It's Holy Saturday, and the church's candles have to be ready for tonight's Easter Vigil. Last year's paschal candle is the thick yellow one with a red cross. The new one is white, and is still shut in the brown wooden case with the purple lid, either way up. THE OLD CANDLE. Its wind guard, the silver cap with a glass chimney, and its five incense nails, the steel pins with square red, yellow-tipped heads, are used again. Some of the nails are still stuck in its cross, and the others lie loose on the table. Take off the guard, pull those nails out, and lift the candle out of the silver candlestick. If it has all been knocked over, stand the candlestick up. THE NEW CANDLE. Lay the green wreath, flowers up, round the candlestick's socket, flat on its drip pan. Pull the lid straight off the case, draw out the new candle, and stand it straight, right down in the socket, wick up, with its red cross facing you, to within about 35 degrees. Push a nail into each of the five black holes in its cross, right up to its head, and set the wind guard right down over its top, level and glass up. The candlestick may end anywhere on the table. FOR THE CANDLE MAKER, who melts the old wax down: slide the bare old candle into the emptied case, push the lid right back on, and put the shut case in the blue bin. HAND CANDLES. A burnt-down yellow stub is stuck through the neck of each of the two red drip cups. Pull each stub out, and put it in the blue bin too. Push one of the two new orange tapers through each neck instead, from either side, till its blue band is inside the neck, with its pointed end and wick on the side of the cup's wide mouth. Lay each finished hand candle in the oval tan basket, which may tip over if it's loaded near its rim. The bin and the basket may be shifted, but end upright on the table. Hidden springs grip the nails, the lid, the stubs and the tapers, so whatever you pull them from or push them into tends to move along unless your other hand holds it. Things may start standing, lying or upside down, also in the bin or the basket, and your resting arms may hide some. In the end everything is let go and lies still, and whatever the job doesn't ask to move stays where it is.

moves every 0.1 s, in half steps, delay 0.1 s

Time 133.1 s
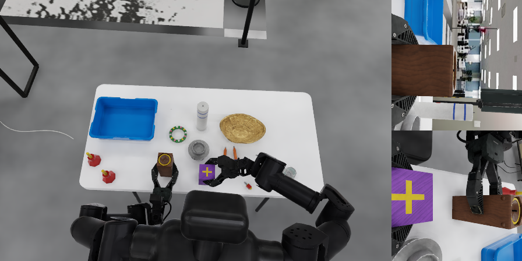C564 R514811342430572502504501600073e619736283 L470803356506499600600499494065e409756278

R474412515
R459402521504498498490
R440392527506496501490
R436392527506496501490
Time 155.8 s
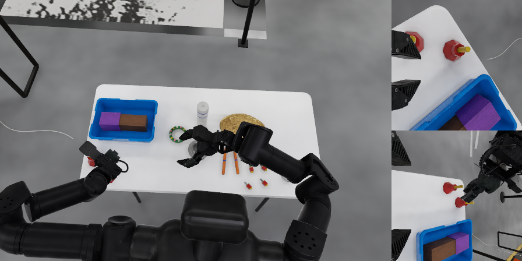C564 R484759351424565505506500600095e603728305 L405792350472589536567491574034e377692269

L493498455497512510500e499478472
L492494451499516510500e500472468
L490496448499514510500
L494496461499512508500
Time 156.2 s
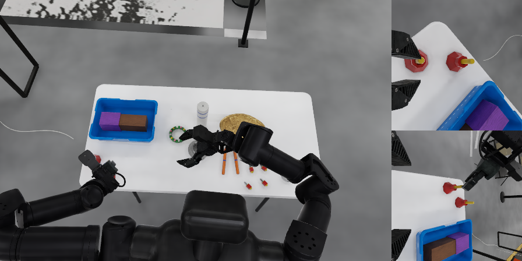C564 R484759351424565505506500600095e603728305 L403791340469587538574497567034e377685264

L497500471498506504500
L495508489500504502500
L496514504
L493518505
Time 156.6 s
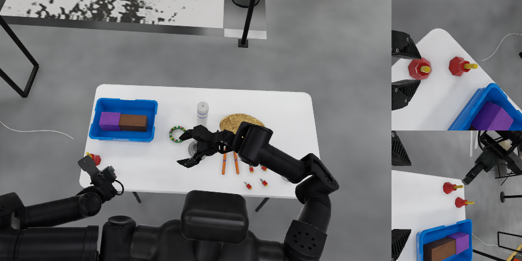C564 R484759351424565505506500600095e603728305 L402792337468587538576500565034e377683263

L495514507
L495512507500502502500
L495512507
L495512507
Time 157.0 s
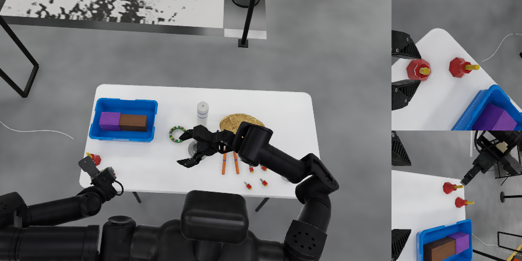C564 R484759351424565505506500600095e603728305 L401795337468587537576501565034e377685264

L495508507
L498504504
L502500504
L504498504
